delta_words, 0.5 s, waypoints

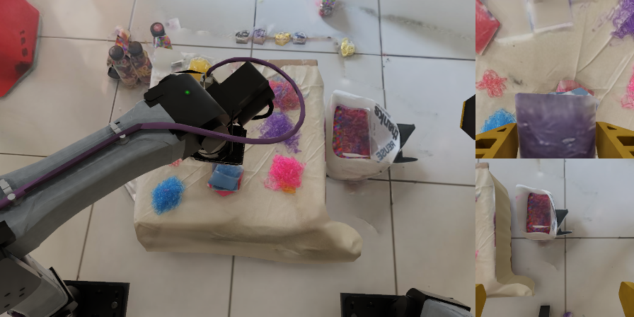R 357 424 194, 3 89 45, 100 0 -6, 93. L -44 596 216, 1 97 23, 99 2 -14, 50. Camera 716, -1 95 31, 100 1 0

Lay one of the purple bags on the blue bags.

R right 0 L left 4 up 2 near 46 tipnear 6 cw 3 tipleft 1 close 3
